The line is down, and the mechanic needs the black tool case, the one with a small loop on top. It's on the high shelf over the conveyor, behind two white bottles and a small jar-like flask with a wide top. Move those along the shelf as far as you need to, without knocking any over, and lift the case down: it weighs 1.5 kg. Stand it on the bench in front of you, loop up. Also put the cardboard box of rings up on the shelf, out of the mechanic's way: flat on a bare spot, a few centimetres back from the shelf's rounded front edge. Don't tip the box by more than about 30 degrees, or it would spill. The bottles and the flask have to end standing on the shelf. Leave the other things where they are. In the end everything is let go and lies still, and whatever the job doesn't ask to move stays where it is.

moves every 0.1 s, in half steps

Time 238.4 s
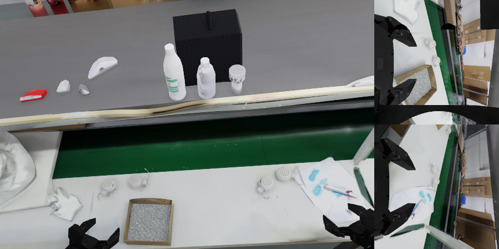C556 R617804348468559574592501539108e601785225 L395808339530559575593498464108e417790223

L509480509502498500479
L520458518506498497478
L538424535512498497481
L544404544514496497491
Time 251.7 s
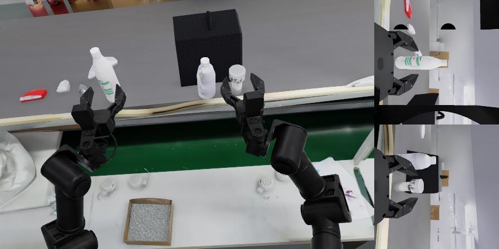C556 R526687423486506599599500514078e584736323 L417683415493507599600500507082e396737300

R488502545
R494500525500500500462
R499500508500500500462
R500500500500498500469
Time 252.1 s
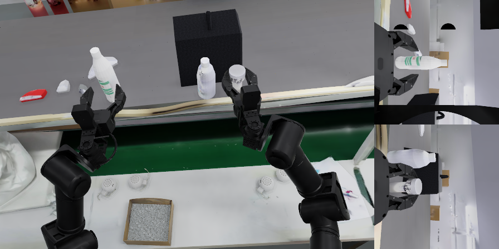C556 R525688428486507599599500514054e582734324 L417683415493507599600500507082e396737300

R500500500500500500487
R502500502500500498487
R500500500500500500486
R502486496
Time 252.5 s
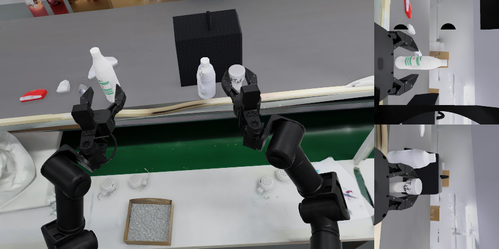C556 R525688428485507599599500515054e582734324 L417683415493507599600500507082e396737300

R503474492
R501464490
R499462488
R497476492
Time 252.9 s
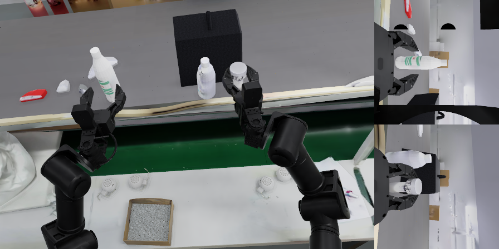C556 R526683427486507599599500514054e582731325 L417683415493507599600500507082e396737300

R498486496
hold
hold
R498496498
hold
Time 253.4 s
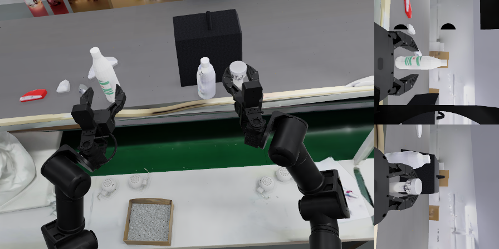C556 R525682426486507599599500514054e581730325 L417683415493507599600500507082e396737300

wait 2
R524500504
R549500507500502500490
R594500515500508500490
R612504519500508498490
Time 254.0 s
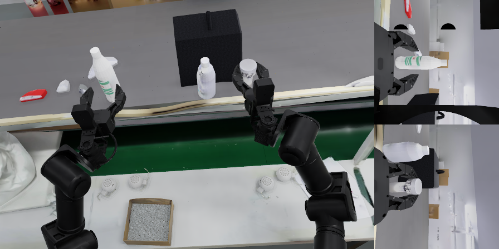C556 R536681428487507599599500513054e588730323 L417683415493507599600500507082e396737300

R631504521500510498490
R637502521500510500490
R637502521500510500490
R641504523498512500490e546504477
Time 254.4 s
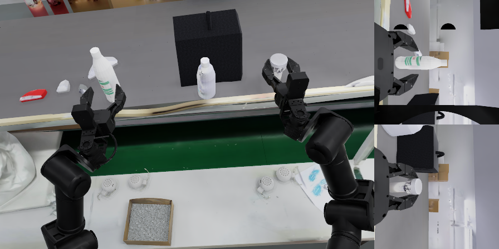C556 R562681432493507600600500507054e600730318 L417683415493507599600500507082e396737300

R639504523498512500490e540504478
R637504521500510502490
R639504521500510500490
R641504523500512500490
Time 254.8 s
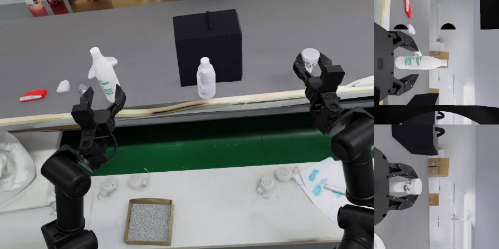C556 R585682436498507600600500502054e607730314 L417683415493507599600500507082e396737300

R635502521500510500490
R628500518500510500490
R606508514500510500490e517496488
R579514510500506500490e511504491
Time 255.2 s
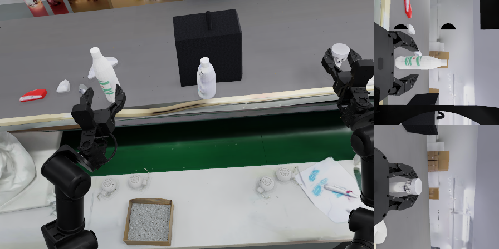C556 R610682440504507600600500496054e613727310 L417683415493507599600500507082e396737300

R543532506
R526544503
R512532501
R502514500
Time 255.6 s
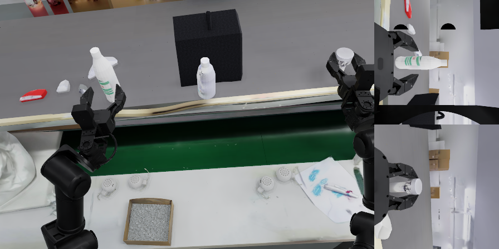C556 R615688441505507600600500495054e615730308 L417683415493507599600500507082e396737300

R502504500
R502504500
R502504500
R502504500
R502504500
R502504500
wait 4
R500502500500502500520
R500502500500502500520
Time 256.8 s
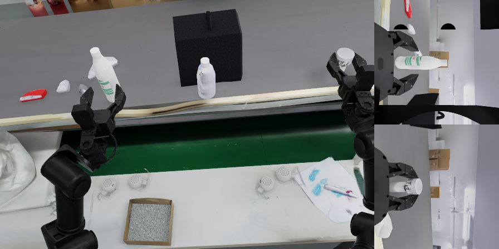C556 R615688441506507600600500494056e615730308 L417683415493507599600500507082e396737300

R498502500500500500518
R496498500500498500508
hold
hold
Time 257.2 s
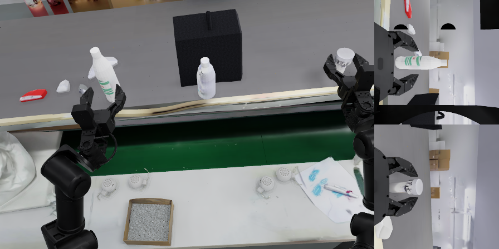C556 R615688441505507600600500495073e615730308 L417683415493507599600500507082e396737300

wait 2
R498498482
R499496464
R501494444
R499496432
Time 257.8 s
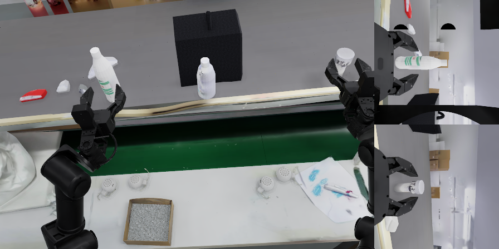C556 R614687433505507600600500495073e619733305 L417683415493507599600500507082e396737300

R498496442
R500496456
R500500478
R501500492e498508500
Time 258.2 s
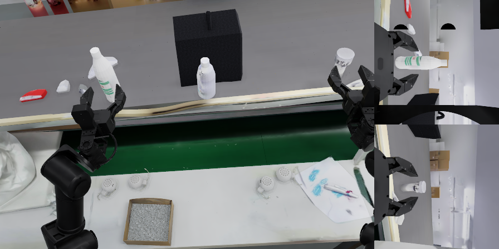C556 R614686425505507600600500495073e622735301 L417683415493507599600500507082e396737300

Re494508505
hold
hold
hold
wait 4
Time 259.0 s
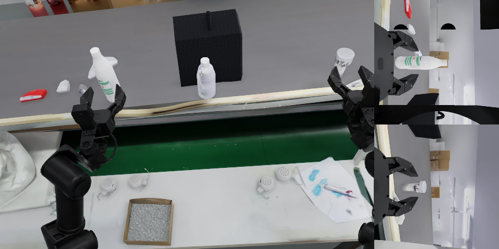C556 R614687425505507600600500495073e621736302 L417683415493507599600500507082e396737300

R478502496500500500512
R453502492500498500512
R412504488500492500510
R392502484500490500500
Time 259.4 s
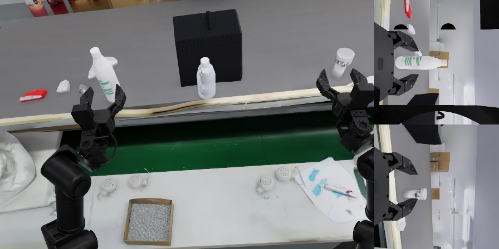C556 R606687424504507600600500496084e618737304 L417683415493507599600500507082e396737300

R374504482500488500500
R372502482500488500500
R368502483500488500500e434524543
R368500481502488500500e428522543
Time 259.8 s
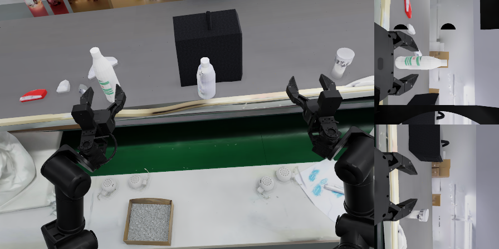C556 R577689420496508600600500504085e607742312 L417683415493507599600500507082e396737300

R365496479502488502500
R369500479500490500500
R365502479500488500500
R365500479502488500500
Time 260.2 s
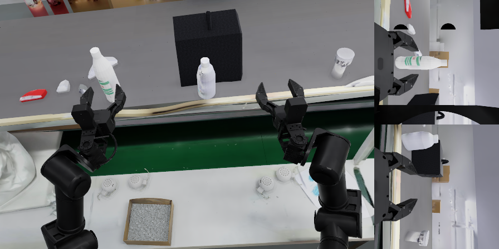C556 R552689416489507599599500511085e593744318 L417683415493507599600500507082e396737300

R365500479502488500500
R365498479500488500500
R368498481500490500500
R368498485500490500500
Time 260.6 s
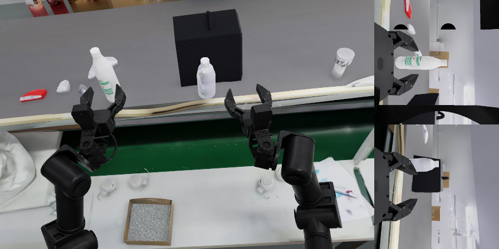C556 R529689412483507598599500517085e580745322 L417683415493507599600500507082e396737300

R374500490500492500500e447482513
R383500495e455474512
R409500499500496498500
R432500501
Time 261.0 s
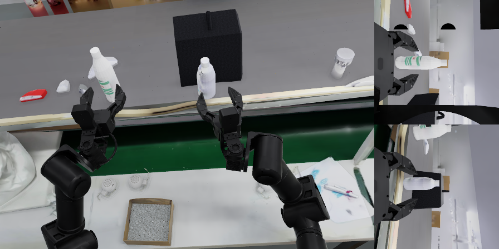C556 R506690411479507597598500521085e570741324 L417683415493507599600500507082e396737300

R470498503
R488500501e506490501
Re512492501
R506498501
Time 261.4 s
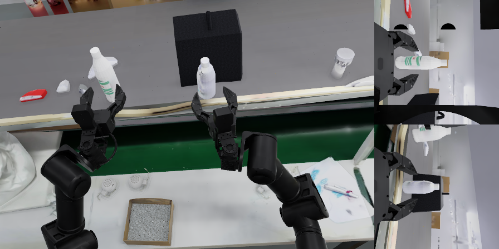C556 R502690411478507597598500522085e569739325 L417683415493507599600500507082e396737300

R504498502
R504498502
hold
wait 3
R496502520
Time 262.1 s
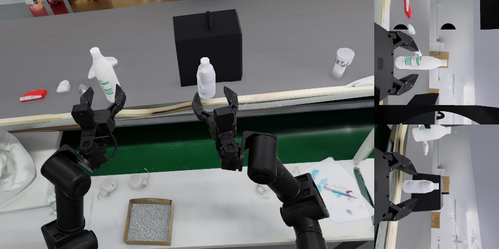C556 R503690412478507597598500522085e569739325 L417683415493507599600500507082e396737300

R490504541
R488506559
R484504568e505464506
R484504560e505462506
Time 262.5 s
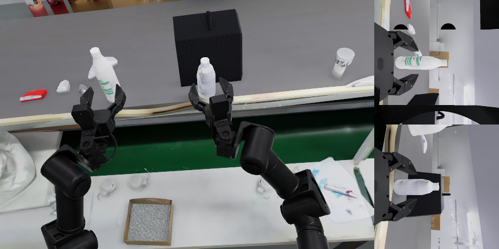C556 R500691424478507597598501522085e569735326 L417683415493507599600500507082e396737300

R493502549
R495500527502502498463
R495498507502500500463
R492498497500498502469
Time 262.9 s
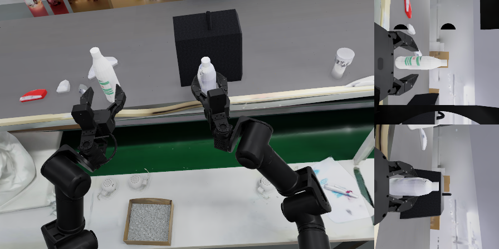C556 R499691429479507598598500521060e569732326 L417683415493507599600500507082e396737300

R496498498500500502487
R496498498500500500489
R496498498500500500489
R498498498500500500489
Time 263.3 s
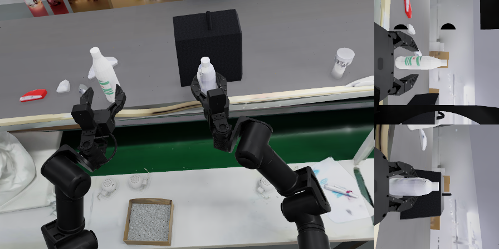C556 R499691428479507598598500521059e568731326 L417683415493507599600500507082e396737300

R499486494
R501472490
R501464490e512468503
R501466490e516466502
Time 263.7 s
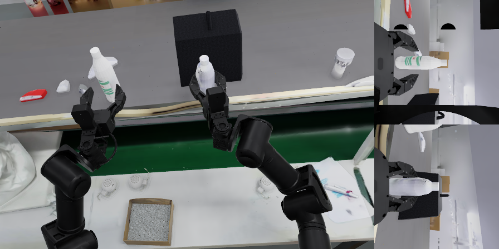C556 R498687426478508597598500522059e569728326 L417683415493507599600500507082e396737300

R508478497
R506490501
R504500502
R504500502
R504500502
R504500502
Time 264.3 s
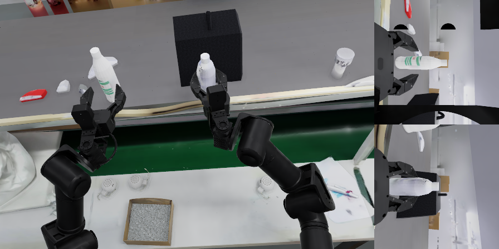C556 R499685426479507598598500521059e570726326 L417683415493507599600500507082e396737300

hold
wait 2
R524500498
R548500497
R588500499500506500490
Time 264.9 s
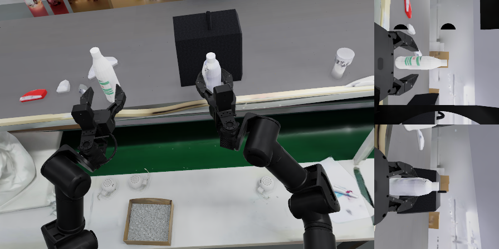C556 R506685426480507598598500521059e575727326 L417683415493507599600500507082e396737300

R608502498500508500490
R625502504500508500490
R630502512500506500490
R634502517500508500490
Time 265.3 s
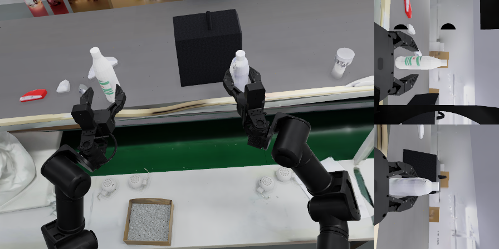C556 R526684427483507598599500517059e588729323 L417683415493507599600500507082e396737300

R634502517500508500490
R630504518500508500490
R630504519500508500490e550512475
R631504523500508500490e542510476
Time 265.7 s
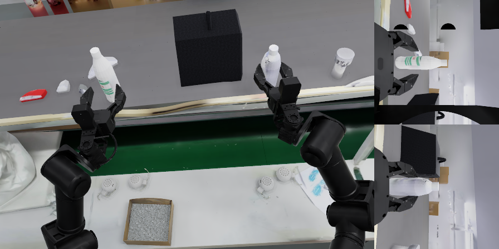C556 R555684431488506599599500512059e602730317 L417683415493507599600500507082e396737300

R631506527498508500490
R630506532498510500490
R626504532498510500490
R597506527500506500490
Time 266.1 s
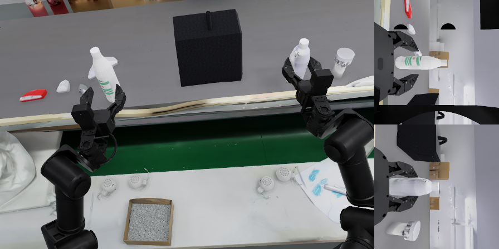C556 R576685436492507599600500508059e609730313 L417683415493507599600500507082e396737300

R576514521
R541534512500504500490e507522491
R525548508e503534492
R502536502
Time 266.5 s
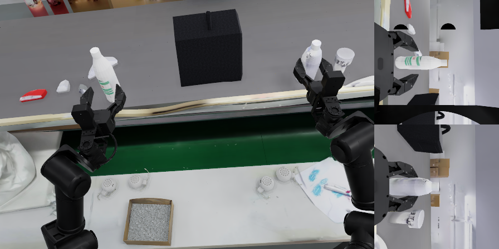C556 R587690439495506600600500505059e612732310 L417683415493507599600500507082e396737300

R498514500
hold
hold
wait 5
R500502500498500500523
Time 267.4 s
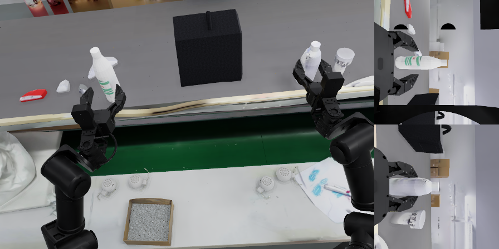C556 R587691439495506600600500505061e612733310 L417683415493507599600500507082e396737300

R500502500498500500523
R498500502500500500519
R498496500500500500508
hold
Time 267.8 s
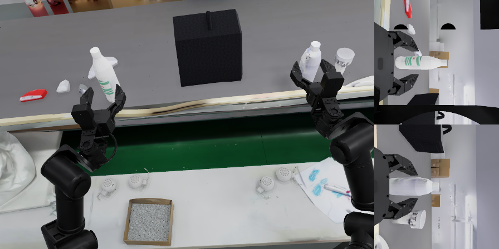C556 R587691439495507600600500505081e612733310 L417683415493507599600500507082e396737300

hold
hold
hold
R500496484
R503492466
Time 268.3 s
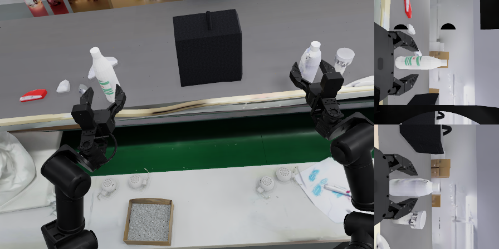C556 R586691437495508600600500505081e613733310 L417683415493507599600500507082e396737300

R507484443
R509484431
R506484441
R508488455
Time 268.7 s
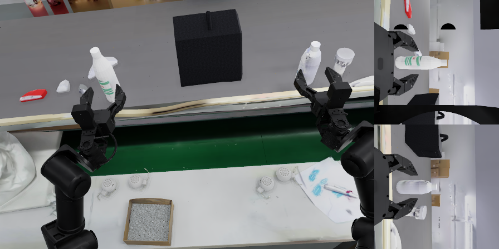C556 R587688426495507600600500505081e617735306 L417683415493507599600500507082e396737300

R504496478
R505500491
hold
hold
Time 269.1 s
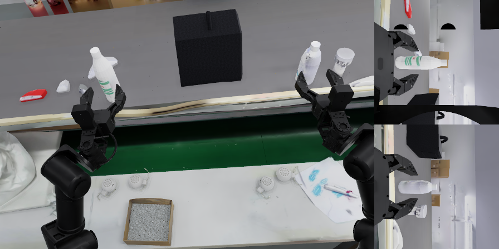C556 R587687424495507600600500505081e618735305 L417683415493507599600500507082e396737300

hold
hold
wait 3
R477498494502496500500 L524502498502502500500
R453496491502492500500 L548502495502506500500
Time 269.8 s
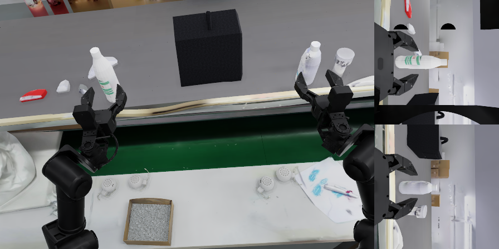C556 R585687423494507600600500506081e618735305 L420683415493507600600500507082e397737300

R416496482502488502500 L588506492502512500500
R393496474502484502500 L607508490502512502500
R378496482504480500460 L628510490502516502460
R381498493504482500460 L630510491504516500460
